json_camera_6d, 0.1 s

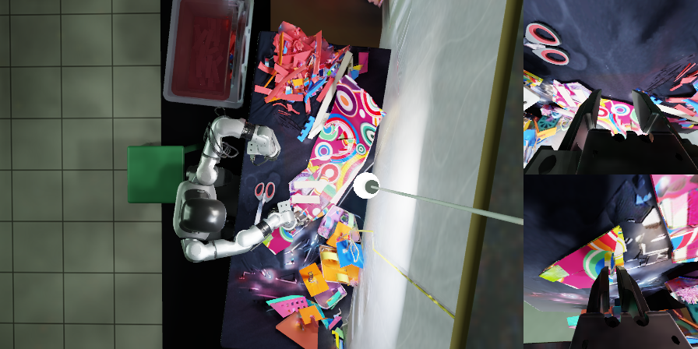R 114 216 1978, 10 28 96, 97 -23 -3, 9. L 52 -90 1889, 23 6 97, 10 -99 4, 44. Camera 2006, -3 2 -100
{"right": {"position": [0.114, 0.216, 1.978], "rotation": [-0.212, -0.932, 0.294, 0.972, -0.231, -0.032], "gripper": 0.009}, "left": {"position": [0.052, -0.090, 1.889], "rotation": [-0.969, -0.085, 0.231, 0.096, -0.995, 0.038], "gripper": 0.044}}

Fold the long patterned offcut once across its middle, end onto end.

{"right": {"position": [0.115, 0.216, 1.977], "rotation": [-0.209, -0.933, 0.294, 0.973, -0.229, -0.037], "gripper": 0.000}, "left": {"position": [0.052, -0.090, 1.889], "rotation": [-0.969, -0.085, 0.233, 0.097, -0.995, 0.038], "gripper": 0.045}}
